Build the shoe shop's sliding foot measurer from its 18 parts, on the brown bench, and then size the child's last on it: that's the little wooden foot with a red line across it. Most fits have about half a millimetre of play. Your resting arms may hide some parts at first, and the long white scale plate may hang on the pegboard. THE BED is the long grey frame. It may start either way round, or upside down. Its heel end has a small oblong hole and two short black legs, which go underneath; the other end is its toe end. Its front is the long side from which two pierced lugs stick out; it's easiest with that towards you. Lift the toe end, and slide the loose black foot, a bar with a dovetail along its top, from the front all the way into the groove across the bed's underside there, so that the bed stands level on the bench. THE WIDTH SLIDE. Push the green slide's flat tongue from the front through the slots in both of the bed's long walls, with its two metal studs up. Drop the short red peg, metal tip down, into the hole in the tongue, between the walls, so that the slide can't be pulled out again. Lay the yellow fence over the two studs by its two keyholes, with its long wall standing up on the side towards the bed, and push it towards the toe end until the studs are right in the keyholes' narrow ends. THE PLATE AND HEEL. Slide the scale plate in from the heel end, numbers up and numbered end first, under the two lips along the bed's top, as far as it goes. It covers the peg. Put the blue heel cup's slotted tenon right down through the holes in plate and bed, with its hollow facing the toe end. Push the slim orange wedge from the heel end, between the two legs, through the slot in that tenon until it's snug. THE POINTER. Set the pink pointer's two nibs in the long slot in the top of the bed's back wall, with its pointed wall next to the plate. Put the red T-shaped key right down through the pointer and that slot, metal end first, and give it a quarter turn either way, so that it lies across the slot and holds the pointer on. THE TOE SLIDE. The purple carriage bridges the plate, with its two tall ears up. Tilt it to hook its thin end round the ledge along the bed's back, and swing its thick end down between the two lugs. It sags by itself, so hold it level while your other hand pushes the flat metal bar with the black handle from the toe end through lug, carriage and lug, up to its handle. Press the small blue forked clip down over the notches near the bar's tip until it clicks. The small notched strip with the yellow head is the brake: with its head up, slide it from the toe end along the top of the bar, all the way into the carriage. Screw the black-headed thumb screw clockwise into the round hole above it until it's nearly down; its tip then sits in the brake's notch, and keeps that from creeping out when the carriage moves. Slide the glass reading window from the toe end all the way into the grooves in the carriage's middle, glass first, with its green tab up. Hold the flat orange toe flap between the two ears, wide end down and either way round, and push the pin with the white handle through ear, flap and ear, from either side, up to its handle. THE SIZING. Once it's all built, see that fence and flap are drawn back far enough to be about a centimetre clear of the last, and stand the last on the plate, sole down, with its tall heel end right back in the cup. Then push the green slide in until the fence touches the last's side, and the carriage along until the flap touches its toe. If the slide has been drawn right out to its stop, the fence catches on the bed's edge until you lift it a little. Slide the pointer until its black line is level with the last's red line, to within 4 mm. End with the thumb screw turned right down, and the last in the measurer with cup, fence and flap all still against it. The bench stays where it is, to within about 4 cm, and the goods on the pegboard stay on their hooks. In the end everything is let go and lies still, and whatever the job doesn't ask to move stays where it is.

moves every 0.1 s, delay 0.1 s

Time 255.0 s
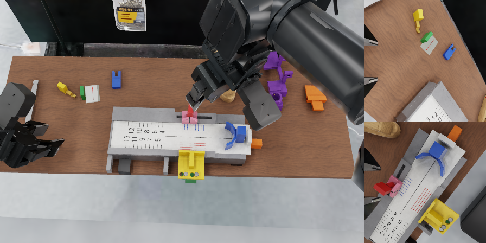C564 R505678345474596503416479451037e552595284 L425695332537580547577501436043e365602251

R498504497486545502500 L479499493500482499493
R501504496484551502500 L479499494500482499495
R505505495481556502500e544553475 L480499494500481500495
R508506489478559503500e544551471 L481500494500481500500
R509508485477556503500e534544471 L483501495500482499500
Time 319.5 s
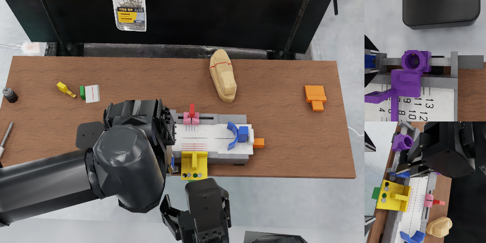C564 R499687300480561577597501524084e591638234 L488693316517599500502500600019e417632273

L500503499
L500505499
L500506499
L500506500
L500506500
L500505500
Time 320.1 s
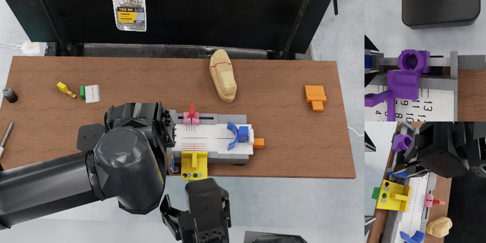C564 R499687300480561577597501524084e591637234 L488695316517599500502500600019e417633273

L500502499
L500502499
L500502499
L500502499
L500502499
L500502499
L500502499
L500502499
L500502499
L500502499
L500502499
L500502499
L500502499
R507496504499493499500 L500502499500500500514
R513493507498486498500 L500502499500500500506
R522490517499485496500 L500502499
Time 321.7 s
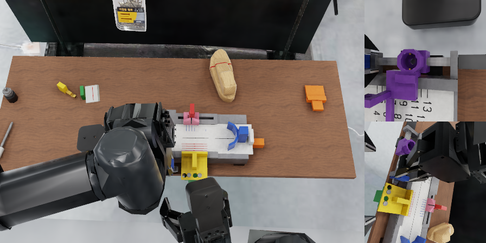C564 R499687300474563573595502532084e593635235 L488696316517599500502500600023e417633273

R523492519499484495500
R524492522500484495500 L500485500
R524492523500484495500 L500470500
R518494518501491497500 L501475503
R519494519501491497494 L500478498503504502500
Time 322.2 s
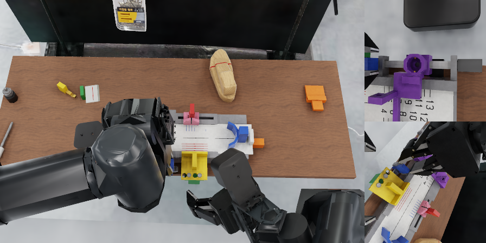C564 R509684306458567561581498559084e604620238 L488690316517599499502501600025e416631275

R520497518499485497494 L499475489503507504500
R528495526500485495493 L495477496506512507500
R528495526499485495500 L489486503507515509500e489471516
R526494526499484495500 L483493509507516509500
R527495526500484495500 L480495515508516509500
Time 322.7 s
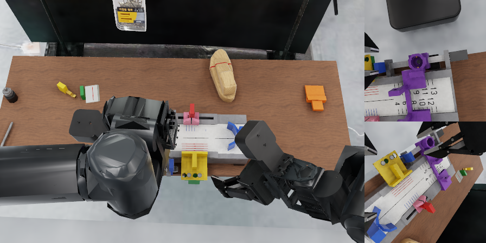C564 R518683314446572544560497580077e607611241 L485682314508600505520494598025e413621280

R526495525499484496495 L476499517508515509500
R526496524499485496495 L475500518508515509500
R524495525499484496495 L473501521508515509500e483475504
R521496522499483496500 L473502522507515509500e484475504
R520495522499484496500 L470501525508515510500
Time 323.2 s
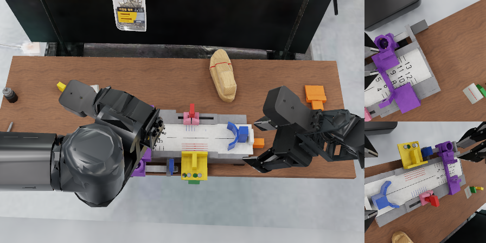C564 R530682324440577522531497595072e606606246 L474682323497598518549486586025e404611282

R518496520499484496500 L469503525508515510500
R516497518499484496500e487503516 L469505524507515509500
R514498515499484496500e485505517 L469505525507514509500
R506498510499491498500 L480502516504508506500
R502499506 L481502516504508506500
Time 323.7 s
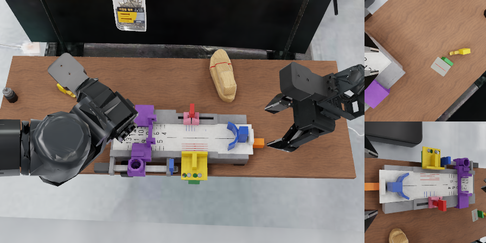C564 R539681331442581502502499600071e601607254 L461685335489594533572484568025e397604282

R500499502 L477504522506513507500
L479503515504507506500
L479503515504508506500
L477505521506513508500
L479503516504507506500
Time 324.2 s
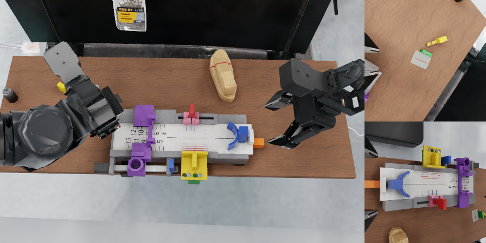C564 R539680332442581501501499600071e601607255 L453687344488589544585487551025e394601281

L482504515504508505500
L479506521507513507500
L480504514504507506500
L484504511503507506500
L486505515505511506500
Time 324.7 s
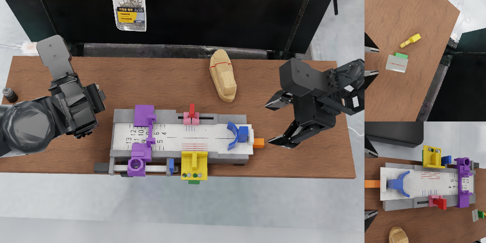C564 R539680332442581501501499600071e601607255 L444690352488584554593492535025e392599280

L484506514504509506500
L488506511503506504500
L492506510503504503500e501506499
L494507507502503503500e501507499
L496507505501503502500
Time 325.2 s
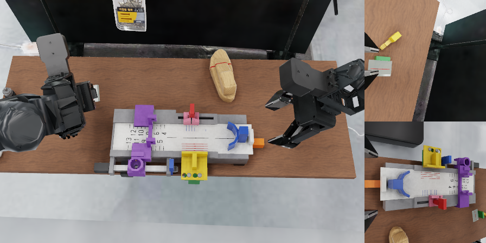C564 R539680332442581501501499600071e601607255 L439693359489579561598497522025e392599280

L497505505501503501500
L496505505501502502500
L496506504501502502500
L497506504501503502500
L497504502
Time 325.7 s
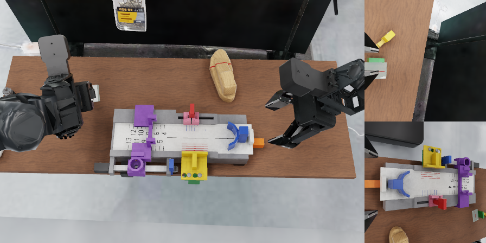C564 R539680332442581501501499600071e601607255 L438695362490577563599499517025e393601280

L499502500
hold
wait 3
L499508506
L498517511
L498513506
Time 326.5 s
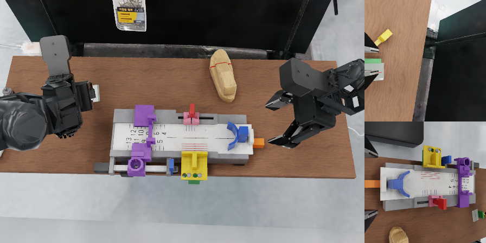C564 R539680332442581501501499600071e601607255 L437698364490576564599499516025e395602281

L497512504
L498512507
L499510505
L499509503
L499509504
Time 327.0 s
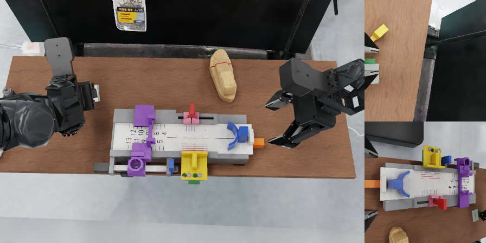C564 R539680332442581501501499600071e600607255 L436703367490576564599500516025e399606282

L499507502
L499503500499500501475
L500501500499500500475
L500500500500500500486
L500499501500500500493
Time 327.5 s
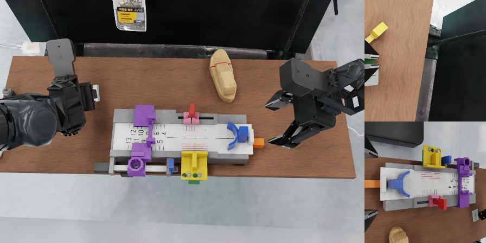C564 R539680332442581501501499600071e600607255 L436706368490577563599500516008e401607282

L500499500500500500493
L500499500500499500493
L500492500
L500484501
L500486503
L501492503
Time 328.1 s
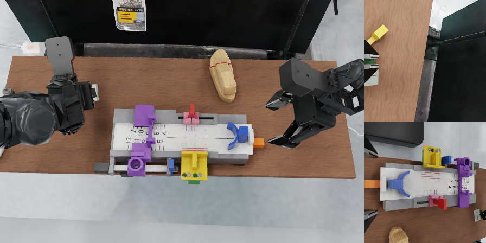C564 R539680332442581501501499600071e600607255 L436703367489577563599501516008e399606282

L501498500
L500498501
L499498501
L500498501
L500498501
L500498501
L500498501
L500498501
L500498502
L500498501
hold
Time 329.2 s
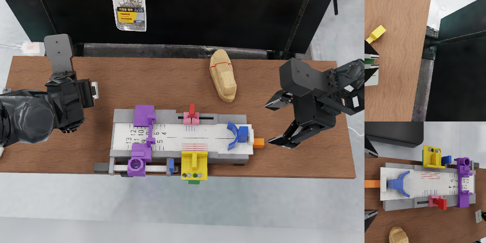C564 R539680332442581501501499600071e600607255 L436702367489577563599500516008e398604282

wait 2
L508483489500503500493
L516467477500506500493
L521470473501506500493
L521481473500504500493
L521489470499504499493
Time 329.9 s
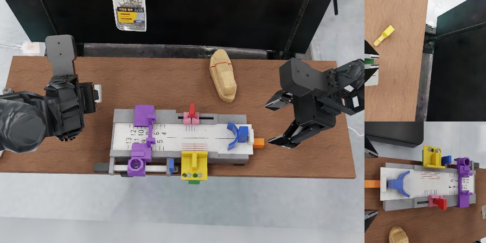C564 R539680332442581501501499600071e600607255 L442692358492577564599501510008e392599280

L512492483500503499493e491501494
L512496481500503500493e493504494
L516497474500503500493
L521498471499504500493
L513499480499503500493
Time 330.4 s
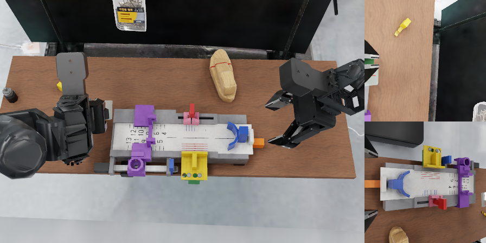C564 R539680332442581501501499600071e600607255 L449688347496576564600501505008e388598278

L511504485
L510507487500502500493
L512509486499503500493
L508508488
L507506491499502500493
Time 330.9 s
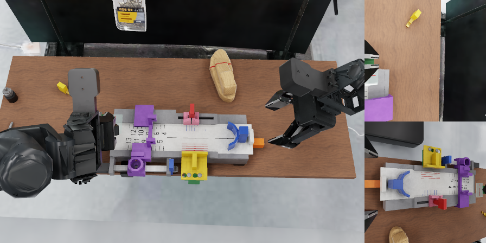C564 R539680332442581501501499600071e600607255 L455689340499577564600501501008e389600278

L506506492
L506505492
L506505492
L506505492500501500493
L505505493
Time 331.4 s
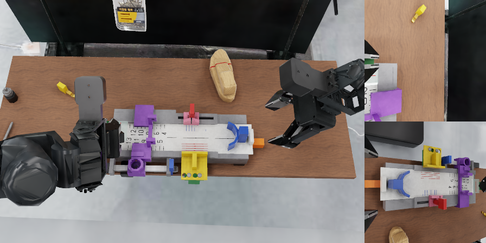C564 R539680332442581501501499600071e600607255 L457690337500577564600501499008e390601278

L502504495
L501503497
L500502498
L500502498
L500502499
L500502499
L500502499
L500502499
L500502499
L500502498
L500502499
hold
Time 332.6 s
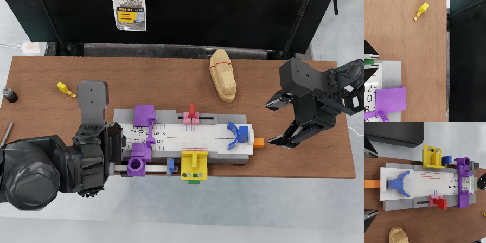C564 R539680332442581501501499600071e600607255 L458691335500577564600501499008e390602278

hold
hold
L503501500500501499493
L505503501501501498493
L503502501
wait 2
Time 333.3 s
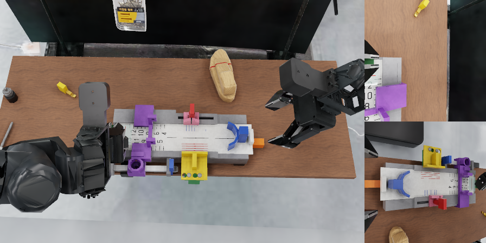C564 R539680332442581501501499600071e600607255 L460692336502576564600499498008e391603278

hold
L501499500
L501499500499500499493
L502499500
L502498500
L504498501
L506498501
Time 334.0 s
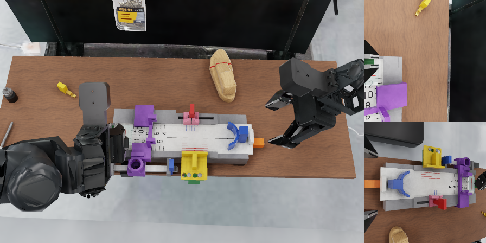C564 R539680332442581501501499600071e600607255 L460692335503577564600499498008e391603278

L506498501
L506499500
L504500500
hold
hold
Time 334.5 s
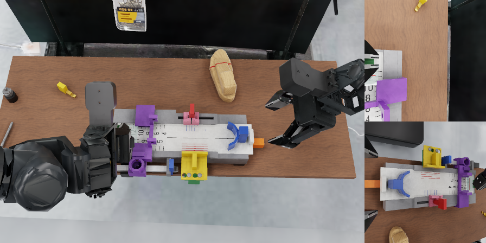C564 R539680332442581501501499600071e600607255 L463692335503577564600499497008e393603279

hold
L505500501
L510499501
L513499500
L513500500
L513500501
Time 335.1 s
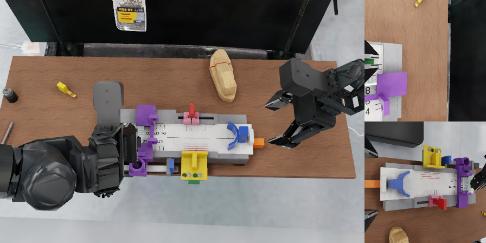C564 R539680332442581501501499600071e600607255 L466692335502577564600499498008e395604281

L512500501
L507500500
L506500500
L506500500
L507500500
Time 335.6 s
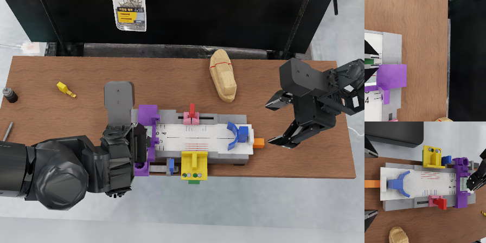C564 R539680332442581501501499600071e600607255 L471692335502577564600499498008e399605282

L507500500
L508500500
L508500500
L505500500
hold
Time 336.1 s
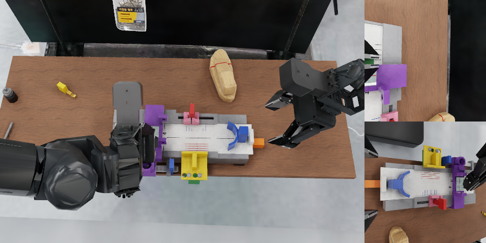C564 R539680332442581501501499600071e600607255 L474692335503577564600499498008e401606283

hold
hold
L500499500500500501517
L500499500500500501517
L500500500500500500514
hold
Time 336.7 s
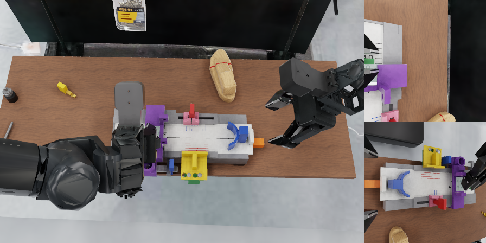C564 R539680332442581501501499600071e600607255 L475692335502577564600499498022e401605283

hold
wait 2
L498483497
L496467493
L486470502504506499500
L475482510508511498500
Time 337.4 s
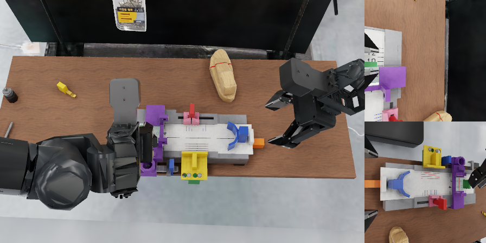C564 R539680332442581501501499600071e600607255 L473685334504576564600499496024e397602282

L464497512507509500505
L465504513505508500505
L465506515505508500500e475500480
L475504511503504500500e483502485
L476506509502503500500
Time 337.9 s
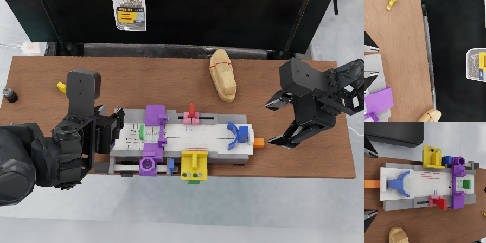C564 R539680332442581501501499600071e600607255 L458683341517569571598497479028e383598274

L474506513504507499500
L464509516504506500500
L475506510503503500500
L476506510503504500507
L473507513504506499507
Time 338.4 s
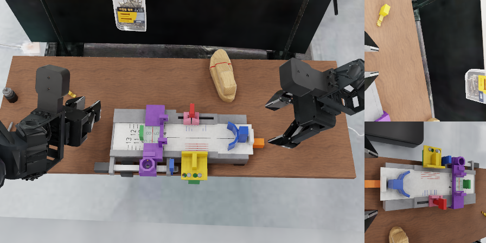C564 R539680332442581501501499600071e600607255 L447686347526564573595496469029e377598269

L464510516504505500505
L476508510503504501500
L476508510503504501500e496508493
L474509513504507499500e497510493
L467511515504505499500
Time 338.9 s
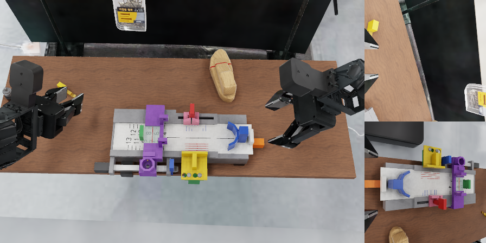C564 R539680332442581501501499600071e600607255 L435689355536558573591497458035e375600266

L477508510503503500500
L485509509502503500500
L490509510503505500500
L489509510503504500500
L491508507502503500500
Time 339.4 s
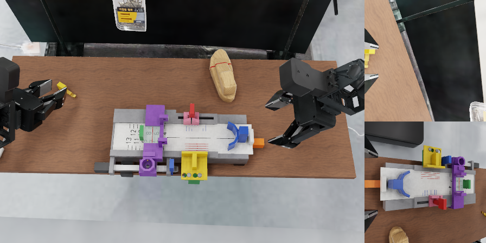C564 R539680332442581501501499600071e600607255 L426693361543553573587499450035e376604266

L493506506
L495505505501502500500
L496504505
L495505504501502500500
L496504505
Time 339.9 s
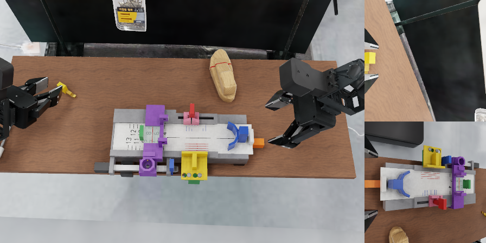C564 R539680332442581501501499600071e600607255 L422696364546551573585500447035e379607267

L496503504501501500500
L499501502
hold
hold
hold
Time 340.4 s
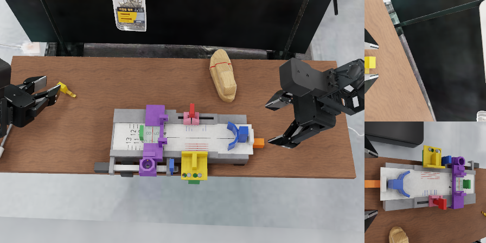C564 R539680332442581501501499600071e600607255 L421697365547550573584500446035e380609268

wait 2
L504507506
L507514512
L509516512
L506514509
L503509505
L502507505
